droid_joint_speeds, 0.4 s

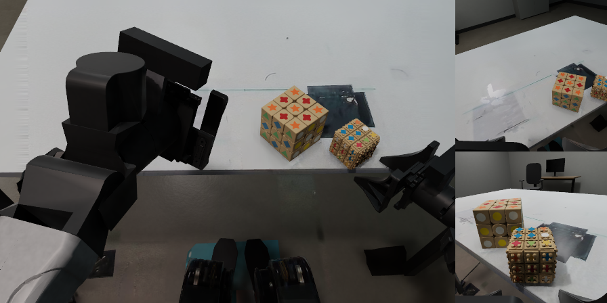R joints -12 114 57 48 -48 -5, 505 -232 10, 80 59 -11, 59 -81 -4, 73. L joints -16 94 98 -28 8 11, 461 102 218, 83 -38 -40, -46 -88 -12, 73. Camera 110 48 629, 59 0 -81, -2 -100 -1

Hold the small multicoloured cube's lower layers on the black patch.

[0.08, 0.10, 0.14, -0.01, 0.08, 0.03, 0.01, 0.00, 0.00, 0.00, 0.00, 0.00, 0.00, 0.01]
